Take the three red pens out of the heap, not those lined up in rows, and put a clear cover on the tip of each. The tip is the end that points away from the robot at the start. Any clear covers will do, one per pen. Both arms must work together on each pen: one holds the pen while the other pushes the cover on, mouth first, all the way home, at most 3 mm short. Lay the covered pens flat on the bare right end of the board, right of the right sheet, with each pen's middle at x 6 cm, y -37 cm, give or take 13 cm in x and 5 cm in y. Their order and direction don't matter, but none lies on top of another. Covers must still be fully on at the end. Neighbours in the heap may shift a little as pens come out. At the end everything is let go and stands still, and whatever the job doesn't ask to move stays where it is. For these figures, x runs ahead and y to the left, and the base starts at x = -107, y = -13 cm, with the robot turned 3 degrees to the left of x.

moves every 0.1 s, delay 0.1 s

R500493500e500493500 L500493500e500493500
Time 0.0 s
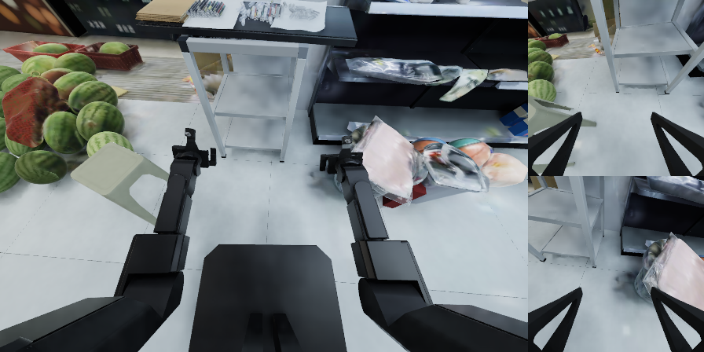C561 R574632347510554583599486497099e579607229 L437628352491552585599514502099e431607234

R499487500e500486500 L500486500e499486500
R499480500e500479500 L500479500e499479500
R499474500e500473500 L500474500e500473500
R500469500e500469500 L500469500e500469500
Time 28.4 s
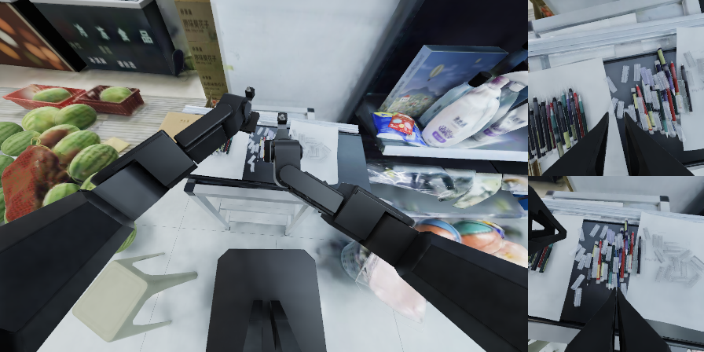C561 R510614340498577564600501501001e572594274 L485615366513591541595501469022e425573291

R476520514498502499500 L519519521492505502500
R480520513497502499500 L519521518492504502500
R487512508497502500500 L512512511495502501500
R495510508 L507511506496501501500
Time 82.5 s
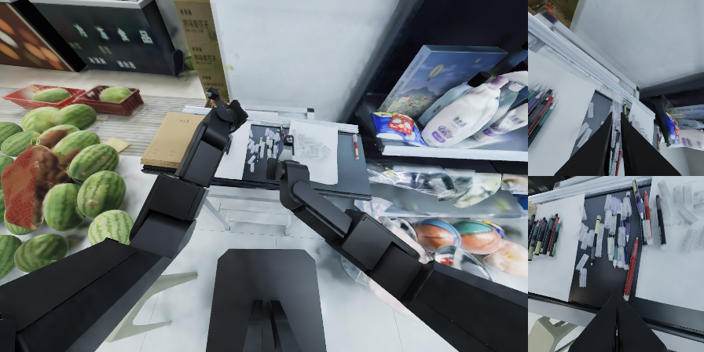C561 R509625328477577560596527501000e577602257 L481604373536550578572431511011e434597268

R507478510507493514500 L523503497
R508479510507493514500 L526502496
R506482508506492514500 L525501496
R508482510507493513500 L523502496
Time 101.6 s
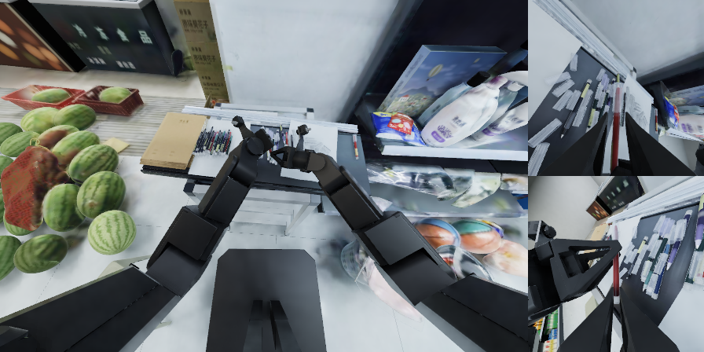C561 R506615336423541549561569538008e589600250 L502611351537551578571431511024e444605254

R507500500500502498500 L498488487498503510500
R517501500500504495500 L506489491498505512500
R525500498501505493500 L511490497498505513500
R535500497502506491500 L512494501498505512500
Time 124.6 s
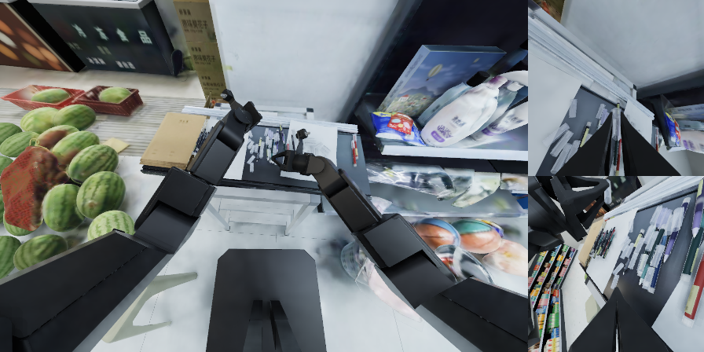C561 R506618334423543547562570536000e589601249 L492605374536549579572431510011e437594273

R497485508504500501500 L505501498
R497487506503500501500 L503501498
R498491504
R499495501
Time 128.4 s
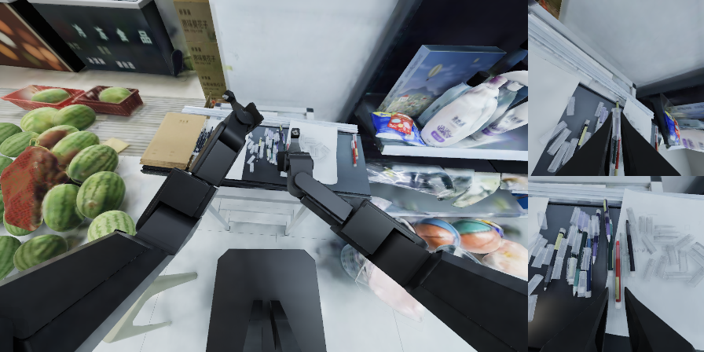C561 R524629340501576564600501498022e580598263 L494606373536549579572431510010e437595273

R503522492496501499500
R502519492496501500500
R503518491496501500500
R503516493496500499500
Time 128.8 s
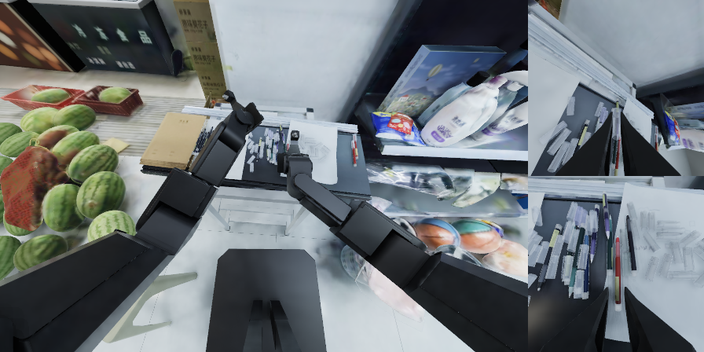C561 R524631340501576564600501498022e579599262 L494606373536549579572431510010e437595273

R502515492496500499500
R503514492496501499500
R502513492496501499500
R502513493496500499500
R502513493497500499500
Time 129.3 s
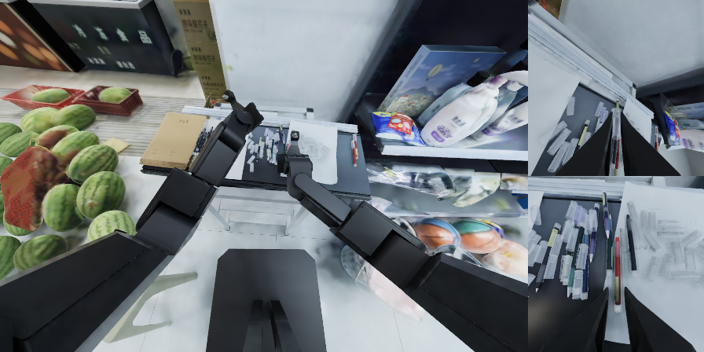C561 R524632340501577564600501498022e579599262 L494606373536549579572431510010e437595273

R502511493
R501507495
R501505497
R501504497
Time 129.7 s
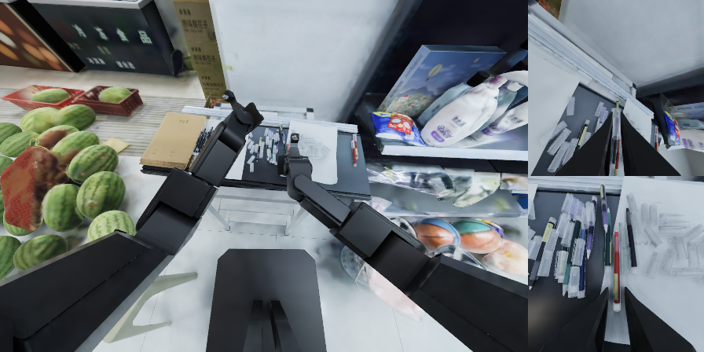C561 R524634339501577563600501498022e579599261 L494606373536549579572431510010e437595273

R502504497
R501504497
R501504498
R502504498
R502504498
R501504497
R501504497
R501504498
R502503498499500500495
R502503498499500500495
R501503498499500500490
R501503498499500499491
R500503498499500499492
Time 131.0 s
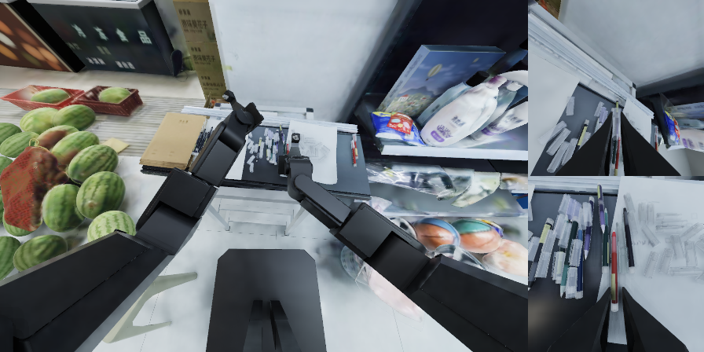C561 R525634339502578563600501496014e579600261 L494606373536549579572431510010e437595273

R499501497499499499494
R498501497499498499495
R498501497500498499495
R498501497500498499495
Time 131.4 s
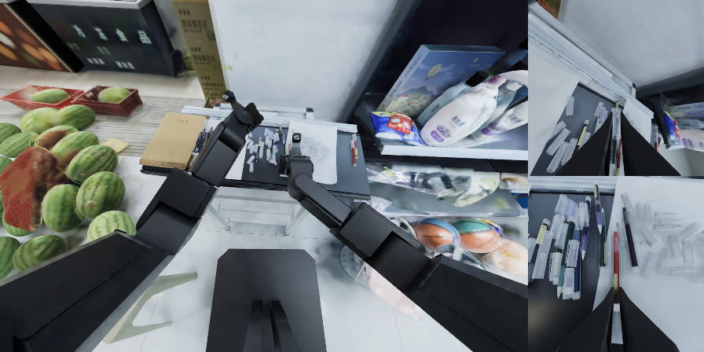C561 R526634339502578563600501495008e579600261 L494606373536549579572431510010e437595273

R498501497500498499495
R498501497500498499505
R498501497
R498501497
R498501497
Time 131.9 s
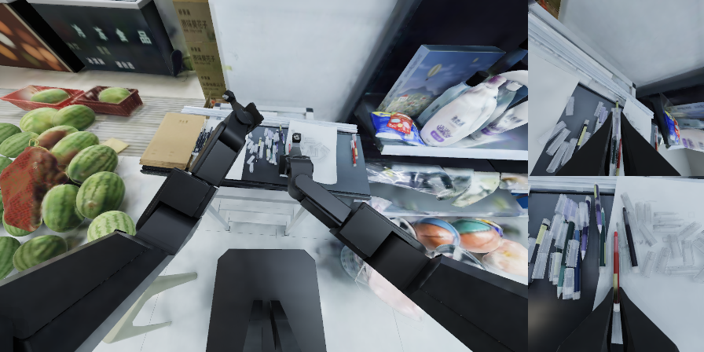C561 R526634339502578563600501495008e579600261 L494606373536549579572431510010e437595273

R498501497
R498501497
R498501497
R498499496
R498496495
R497487494
R496479493
R495468497503496504500
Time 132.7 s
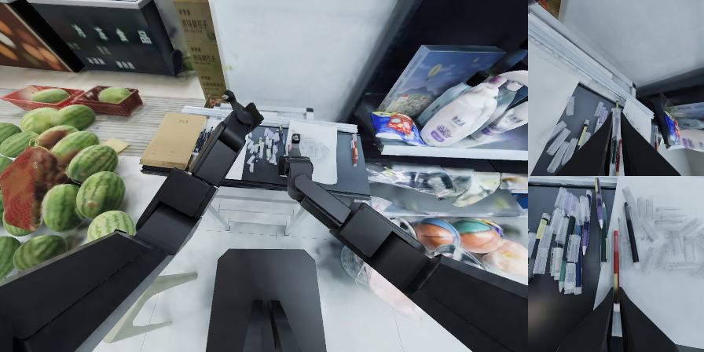C561 R525634337502580560600500496008e579600261 L494606373536549579572431510010e437595273

R496458502505495507500
R494461504506493512500
R491465507508492516500
R495471505507493517500
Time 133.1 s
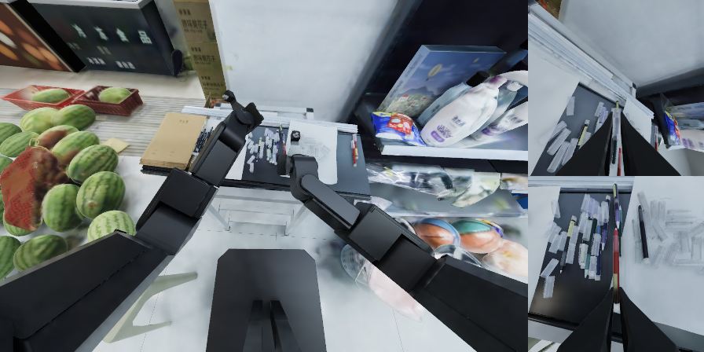C561 R520627334488580559599512504008e582599260 L494606373536549579572431510010e437595273

R495476502505493517500
R496477504506493516500
R495476506507493516500
R497478505506493516500
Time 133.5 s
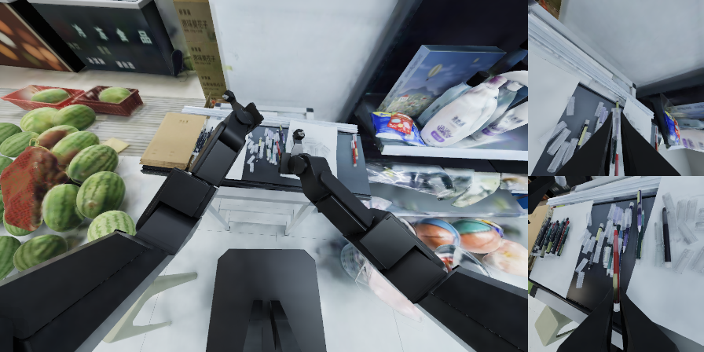C561 R515623333462572558592536516008e586600254 L494606373536549579572431510010e437595273

R497480505505493515500
R498481507505494515500
R497484507505494515500
R500489509504495513500
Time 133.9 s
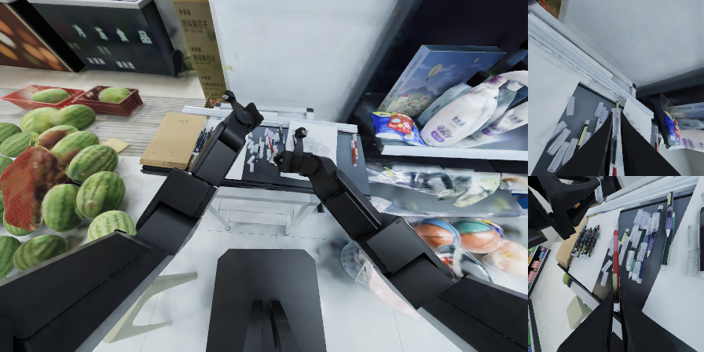C561 R509618333438557554577557529008e588601249 L494606373536549579572431510010e437595273

R501491509503496510500
R503491511503497507500
R502489511503498505500
R503488514504499504500
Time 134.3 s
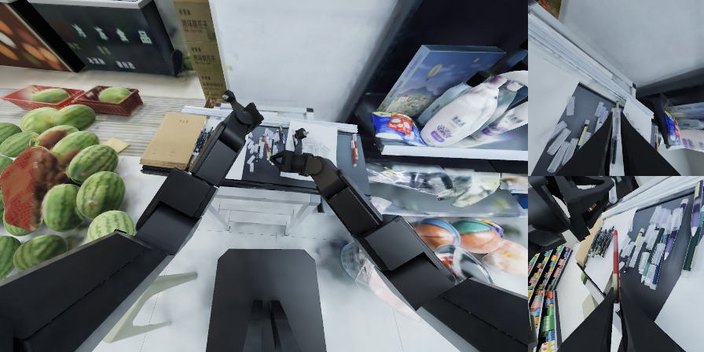C561 R506617333426547548565567535008e589601248 L494606373536549579572431510010e437595273

R501486514504499504500
R501485516504500502500
R501482518505500502500
R500480516505500502500
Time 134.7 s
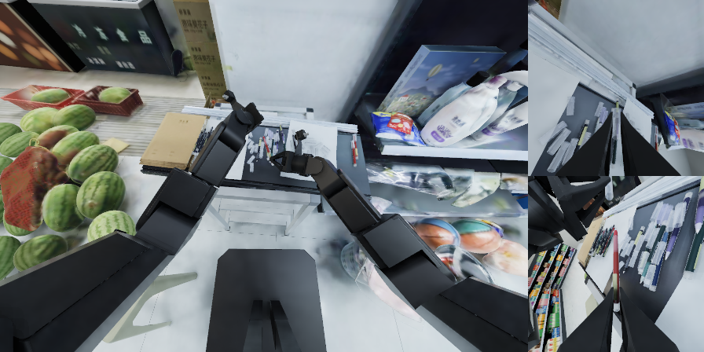C561 R506619334423544547562570535008e589601249 L494606373536549579572431510010e437595273

R500482514504501501500
R499482511504501501500
R498481510505500501500
R498481510505500501500
R499481510505500501500
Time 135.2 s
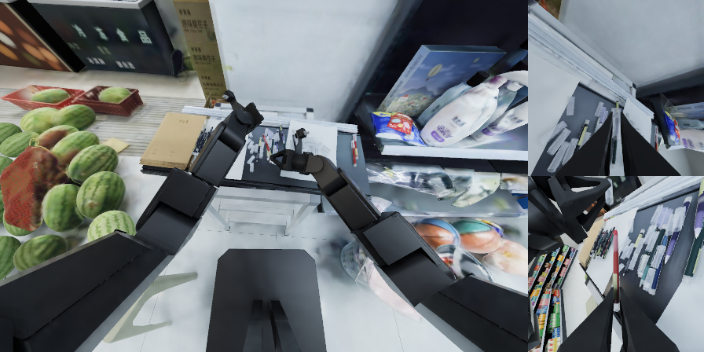C561 R506618335423544547562570536008e589600250 L494606373536549579572431510010e437595273

R499484508504500501500
R499490504
R498493501
R498494501
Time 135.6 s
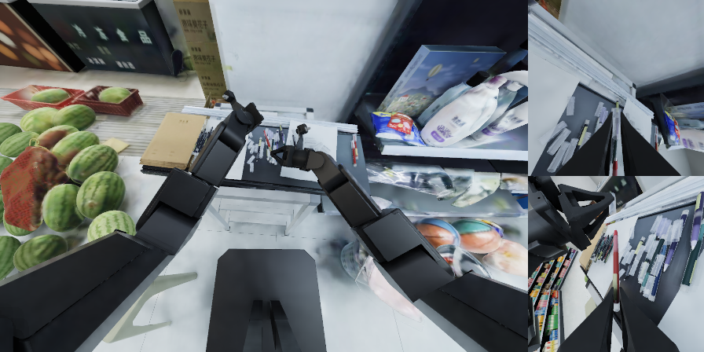C561 R506616337423542549562570537008e589600251 L494606373536549579572431510010e437595273

R499495501
R500497500
R500498500
hold
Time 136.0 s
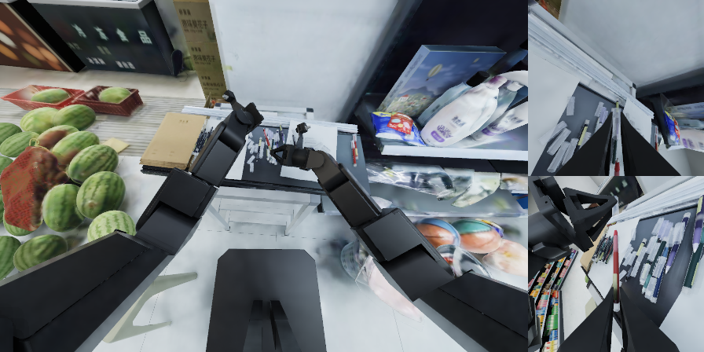C561 R506615338423541549561569538008e589600252 L494606373536549579572431510010e437595273

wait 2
L501499497
L502499494
L503500494
L504502493
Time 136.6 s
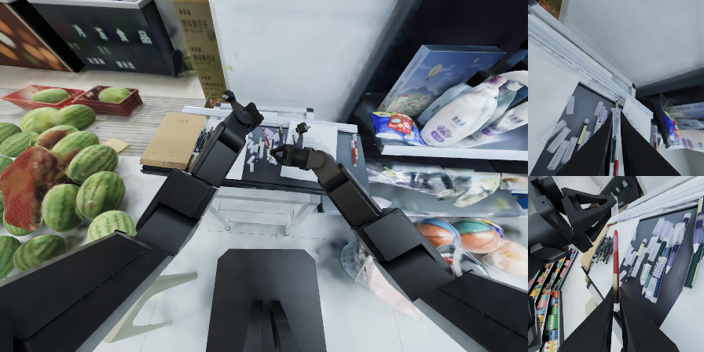C561 R506615338423541549561569538008e589600252 L494605372536549579572431510010e437595272

L504502492
L504501493
L503501494
L501500497
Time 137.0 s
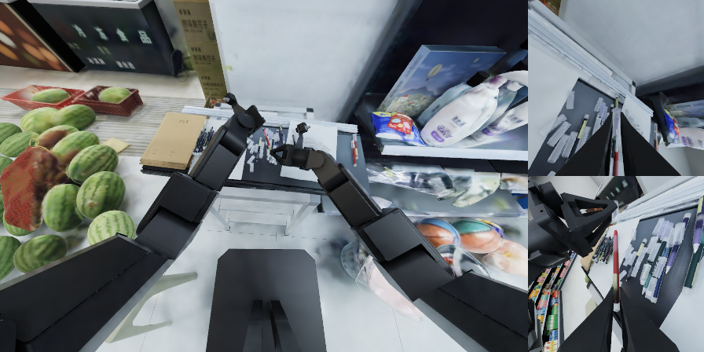C561 R506615338423541549561569538008e589600252 L495606370536550579572431510010e437596271

hold
hold
hold
L502502494
L503503490
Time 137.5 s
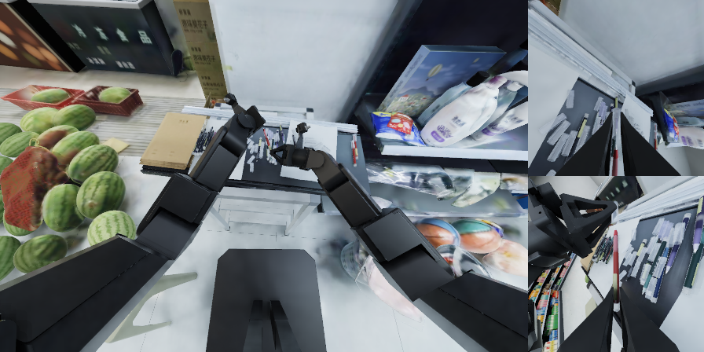C561 R506615338423541549561569538008e589600252 L495606369536549579572431510010e437597270

L505503487
L506502487
L507501486
L507501485
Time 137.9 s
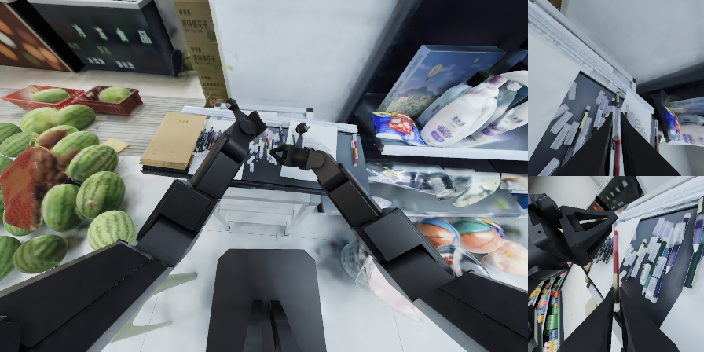C561 R506614338423541549561569538008e589600252 L497607365536550579572431511010e438598267

L506502486
L505501490
L504500493
L504500493
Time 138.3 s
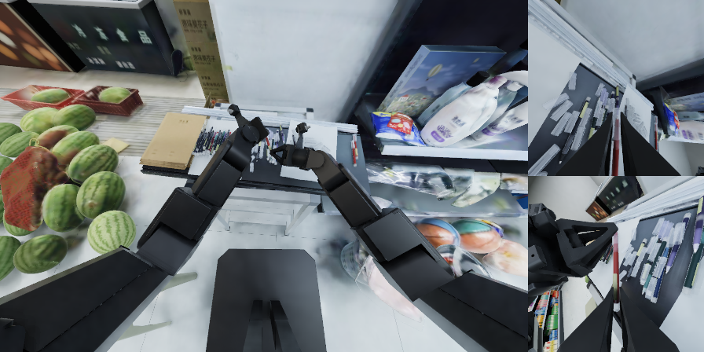C561 R506614338423541549561569538008e589600252 L498609360536550579572431510010e438600263

L504500493
L504500492
L505501492
L505502492
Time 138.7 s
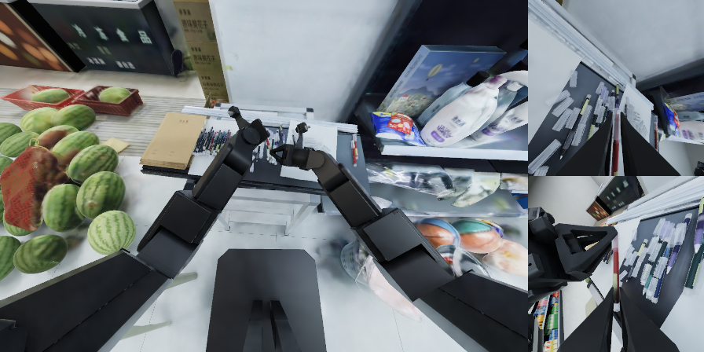C561 R506614337423541548561569538008e589600252 L498608358535549580572431511010e438601262

L506502494
L506502494
L506503494
L506502494
L506503494
L506502495
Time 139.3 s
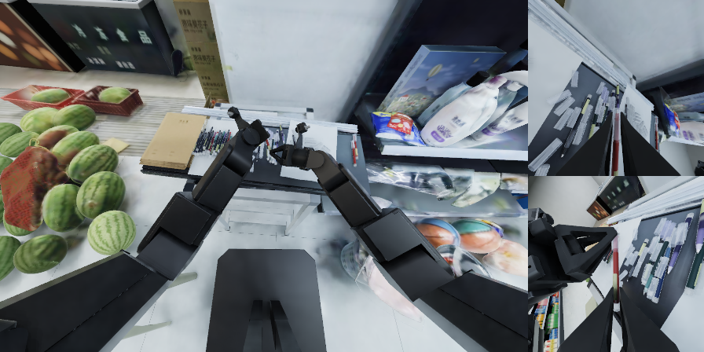C561 R505614337423541548561569539008e589600252 L498608358534549581572432511010e438601261

L506502495
L506502495
L506502495
L506502495
L506502495
L506502495
L506502495
L506502495499501499516
L506502495499501499516
L505502497499501500511
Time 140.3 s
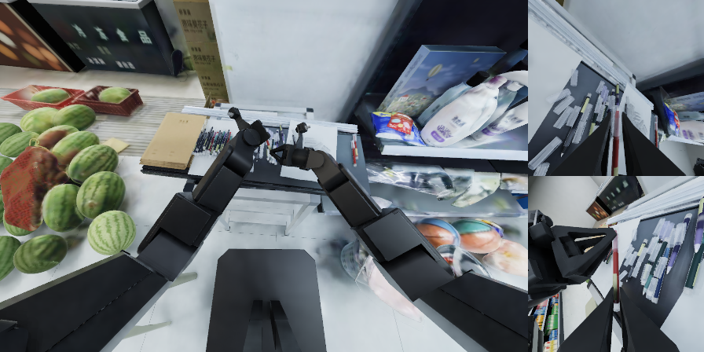C561 R506614338423541549561569538008e589600252 L499609357535549580572431510019e438601261

L498498503
L496497504
L496499503
L496499503
L495498505
L496497506
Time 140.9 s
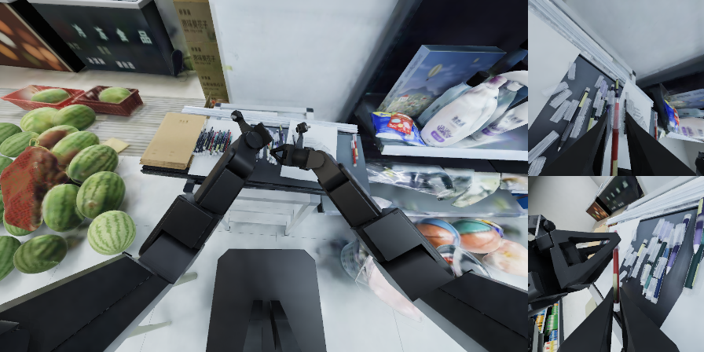C561 R506614338423541549561569538008e589600252 L501610356536550579572431511025e439602260

L495496501500500500515
L493495496500500500515
R503500499500501499500 L486491489500499500509
R506500499500502498500 L480486484
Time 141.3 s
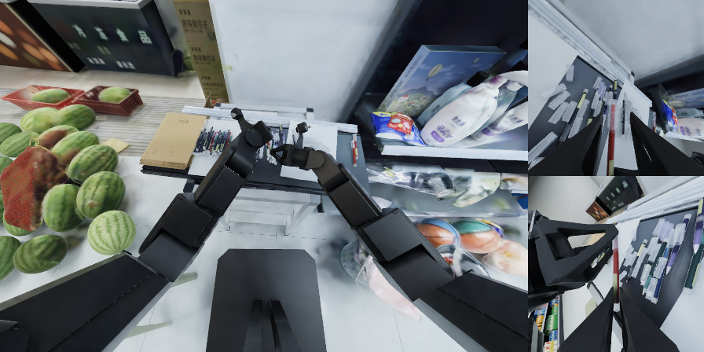C561 R506614338423541549561569538008e589600252 L501607355537549579572431510039e438602261

R515500497500503495500 L476487481
R523499495501505493500 L475488482
R534501493502507491500 L475488485
R538504489501507489500 L475489486
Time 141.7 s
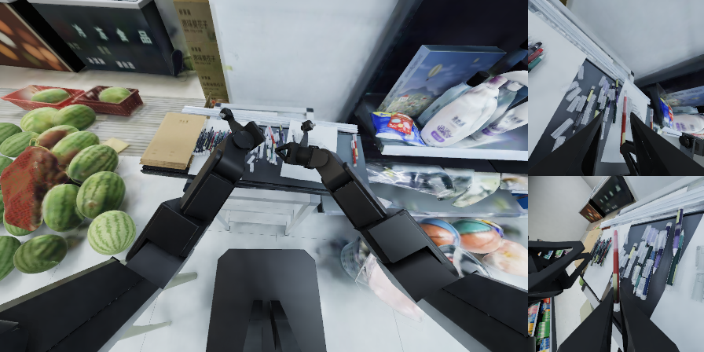C561 R512614339429546554568565534008e591599250 L494603349537550579571431511039e433602257

R529504489500505492500 L481492490
R528501490501505492500 L481493491
R532502490501507490500 L480493489
R532503489500506491500 L479494490
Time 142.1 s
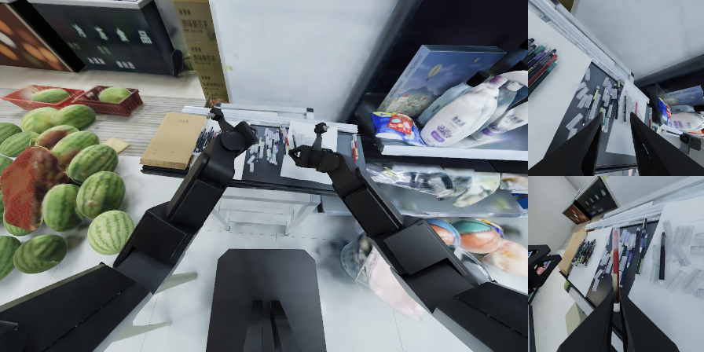C561 R524615337442553561579555527008e597598246 L488599345537549579571431510039e428601254

R533503490500506491500 L478495490
R534503490501507490500 L479493489
R531504489500506491500 L480495489
R531505489499506491500 L485496493
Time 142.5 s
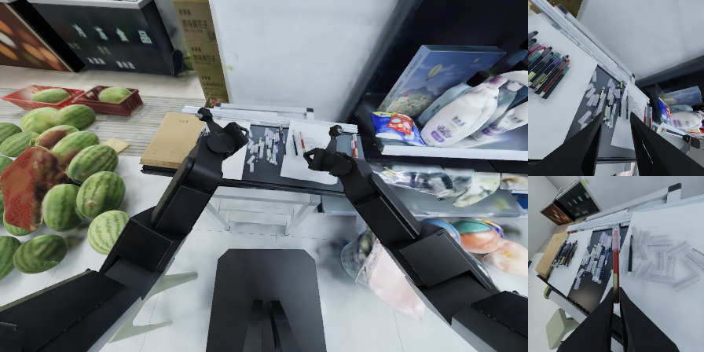C561 R538616335456560567588544519008e603595241 L482597342536549579572431510039e423601250

R534504491500507489500 L490498494
R532504491500506490500 L491499495
R532506489500506491500 L491501496
R535506490500507490500 L494501498
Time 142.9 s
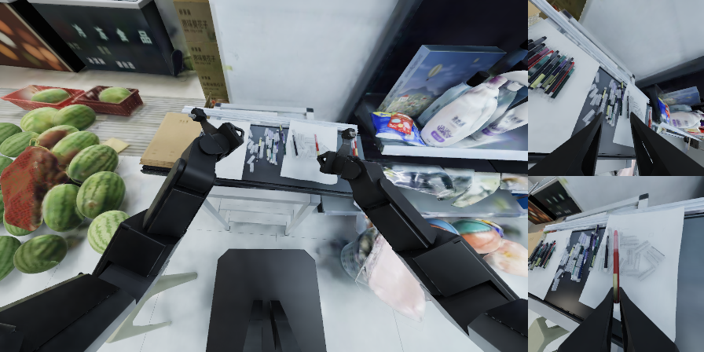C561 R550617334471564571594532510008e607593238 L479596340536549580571431510039e420600249

R532506489499506491500 L495501499
R532506491499506490500 L495501499
R534507491499506489500 L495501498
R531509490498505491500 L496501498
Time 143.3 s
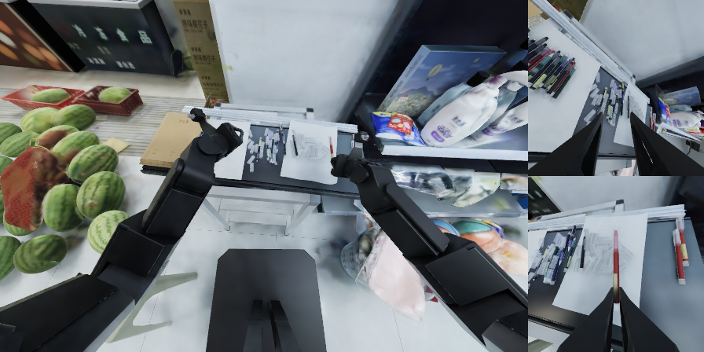C561 R563619332487567573598519500008e611591235 L478596340536549580572431510039e420600248

R533512490497506490500
R536515491497508489500
R527514492497505492500
R523520492496504494500
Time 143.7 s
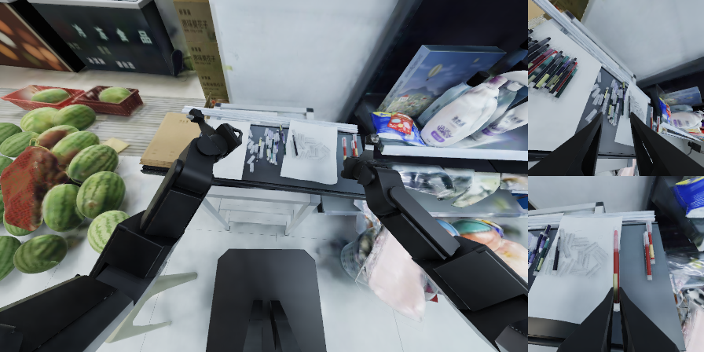C561 R574620331501568573599508491008e614589233 L478596340536549579572431511039e419600248

R523521493496504494500
R518517493496503495500
R513516493496502496500
R510516494496501497500
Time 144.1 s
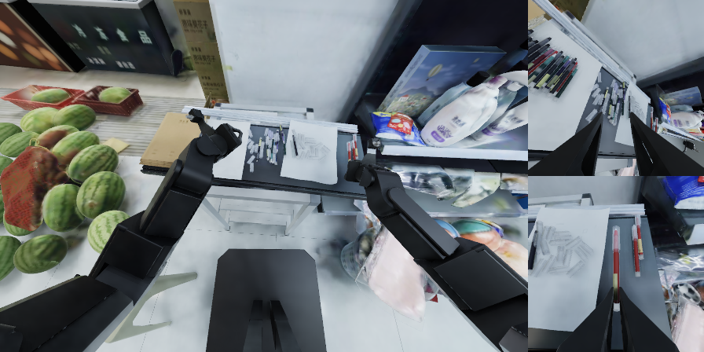C561 R579625331507570571599503487008e615588232 L478596340536549579572431511039e419600248

R509518496495501498500
R506515497495501499500
R504514499495500499500
R501513502495500500500
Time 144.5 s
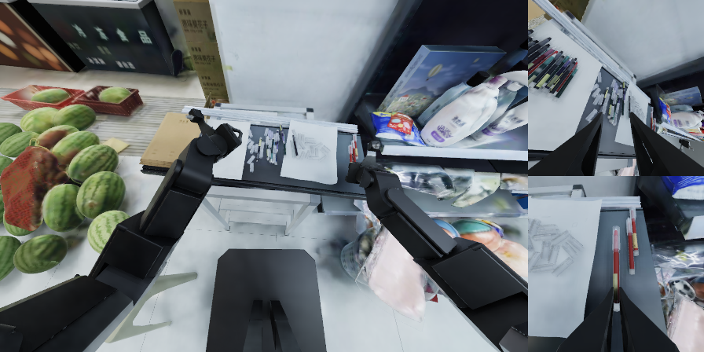C561 R582629330510572569599501485008e615588233 L478596340536549579572431511039e419600248

R501511502496500500500
R500510502496500500500
R498512501495500501500
R498511502496500501500
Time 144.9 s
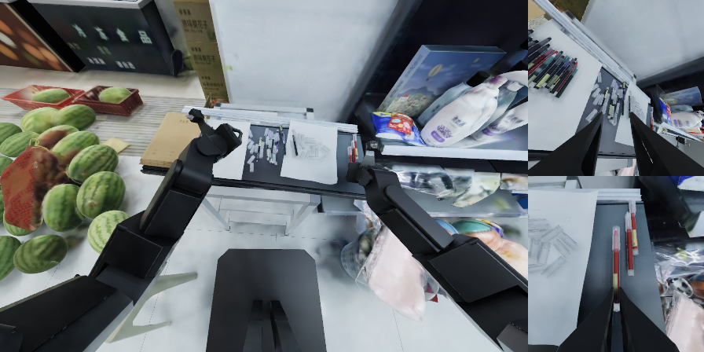C561 R584631331510575565599499485008e615588234 L478596340536549579572431511039e419600248

R497510501497500501500
R495511499496499501500
R494510499497499502500
R495506500
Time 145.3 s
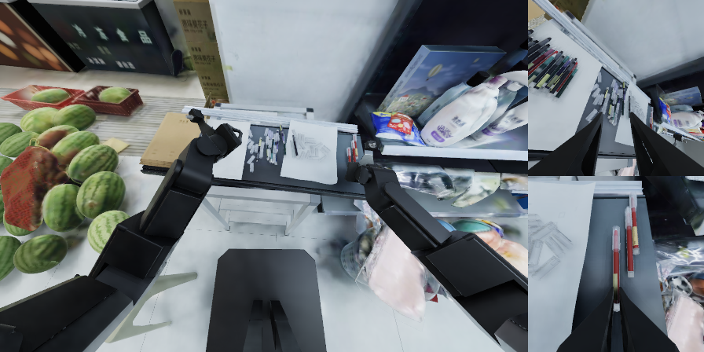C561 R584633332510577563599499485008e615588236 L478596340536549579572431511039e419600248

R496505498
R496504499
R496504499
R496504499
R497504499
R498504498
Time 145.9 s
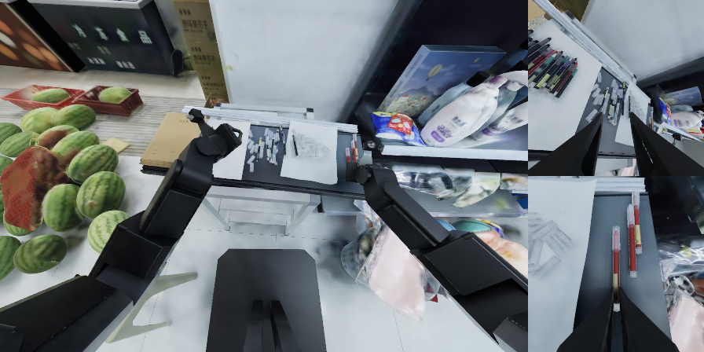C561 R583634332509577563599500486008e614588236 L478596340536549579572431511039e419600248

R499504498
R499504498
R499503498
R499503498
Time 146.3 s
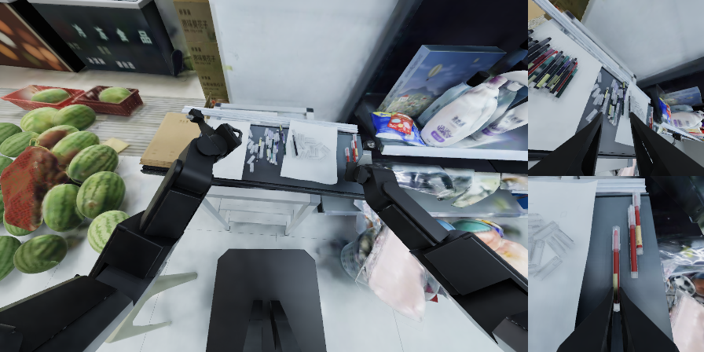C561 R583634333509577563599501486008e614588236 L478596340536549579572431511039e419600248

R500503498
R499503498
R500502498
R500502498
R500502499
hold
R500502499
R500502498
R500502498
R500502498
R500502498
R500502498
R500502498499500499516
R500501498499500499516
R500501499499500499511
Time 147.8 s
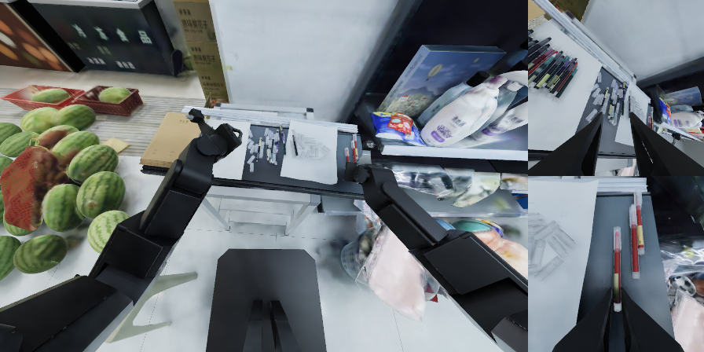C561 R582634333508577563599501486016e614588237 L478596340536549579572431511039e419600248

R504501498
R505501498
R505501498
R504501498
R504501498
R505501498
R505498498
R505496498
R505488497
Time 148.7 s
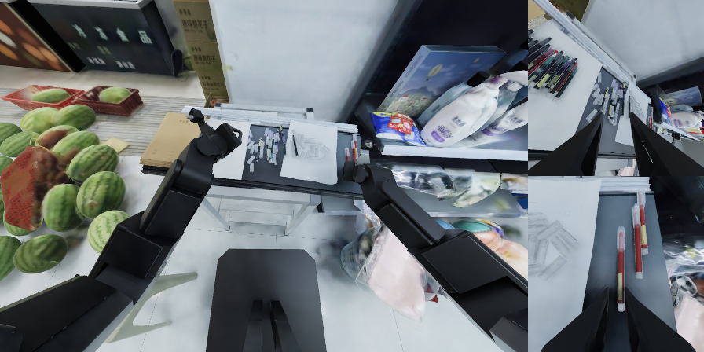C561 R582634333508578562599501486022e614588237 L478596340535549579572431511039e419600248

R505479496
R500462486
R498445479504498498500
R492447479506497499517
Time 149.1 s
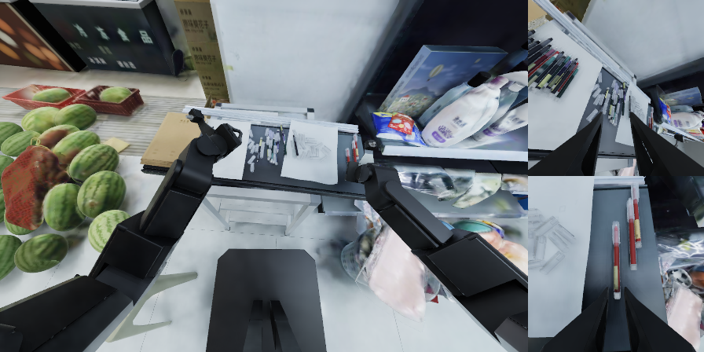C561 R583630328510581557599500483022e615587236 L478596340536549579572431511039e419600248

R491458484506497500517
R493475490504497500510
R500482497505498499500
R503485500504499498500
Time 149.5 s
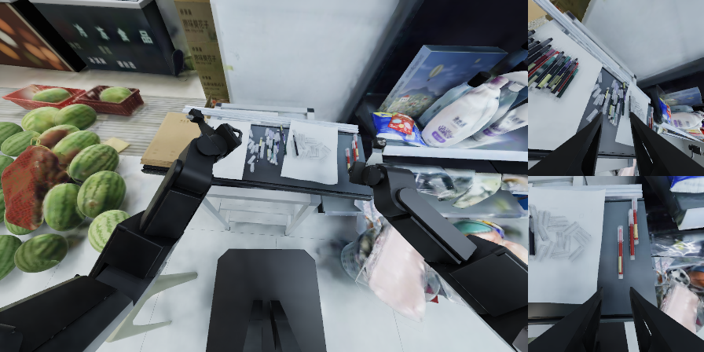C561 R580621322508580559599501485038e618585233 L478596340536549579572431511039e419600248

R503486500503499498500
R502485501504498499500
R502485502504498499500
R503489500
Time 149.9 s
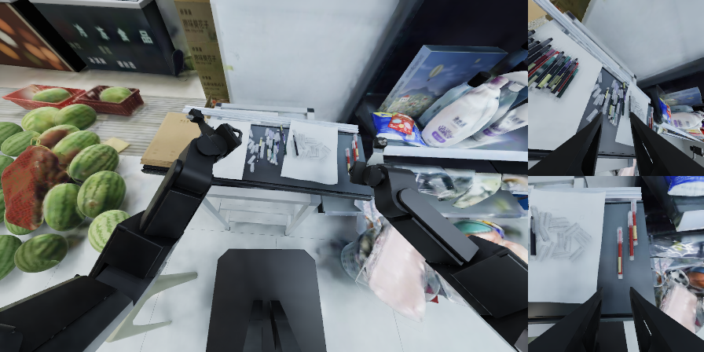C561 R580620322509579560599501485038e619584233 L478596340536549579572431511039e419600248

R501494500
R501496500
R501497501
R502498500
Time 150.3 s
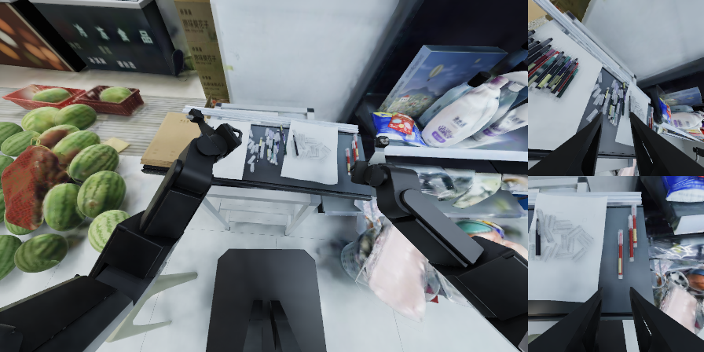C561 R580618322508579561599501486038e620584233 L478596340536549579572431511039e419600248

R501498501
hold
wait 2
R504500505498500500495
R508500509495500501495
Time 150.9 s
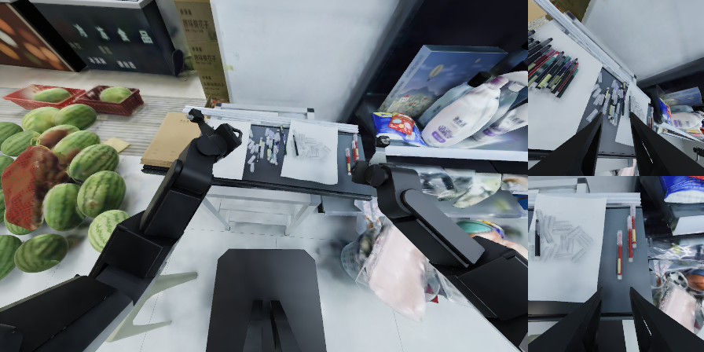C561 R580618322508579561599500486038e620583233 L478596340536549579572431511039e419600248

R517502519491502501490
R527501530488503501490
R531504535487503501490
R535506534487504500490
